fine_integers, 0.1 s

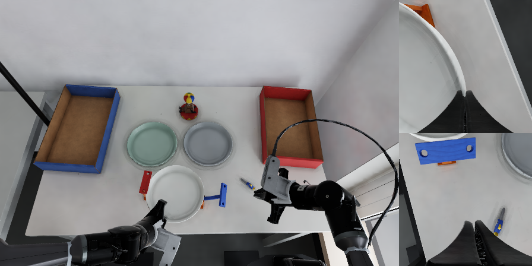R 190 -191 147, 21 51 -83, 94 -32 4, 6. L 134 88 76, 40 -22 -89, -81 37 -46, 3. Camera -3 1 850, 48 -3 -87, 1 -100 3
19007,-19096,14701,-22297,-16124,-7043,610,13359,8813,7606,-15265,24079,-6095,332

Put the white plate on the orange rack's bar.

18651,-17891,14186,-21729,-15194,-6471,652,13562,9192,6120,-14980,24073,-5739,0
